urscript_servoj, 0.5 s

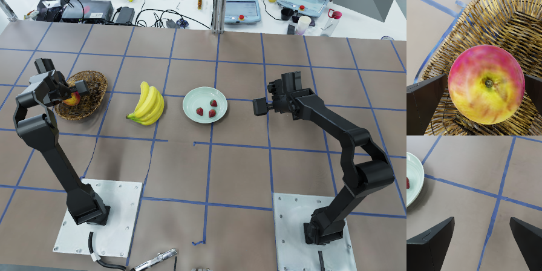R joints 18 105 74 -20 0 0, 459 -221 127, 61 20 -77, 31 -95 0, 64. L joints 29 130 99 -31 0 0, 474 632 45, 41 23 -88, 48 -88 0, 86. Camera -101 3 853, 47 3 -88, 8 -100 1
servoj([0.3149, 1.8326, 1.2988, -0.3427, 0.0041, -0.0062]) # right
rq_move(65) # right
servoj([0.5059, 2.2697, 1.7263, -0.5371, -0.0034, 0.0060]) # left
rq_move(0) # left

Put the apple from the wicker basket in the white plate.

rq_move(64) # right
servoj([0.5051, 2.2697, 1.7305, -0.5387, -0.0034, 0.0061]) # left
rq_move(101) # left
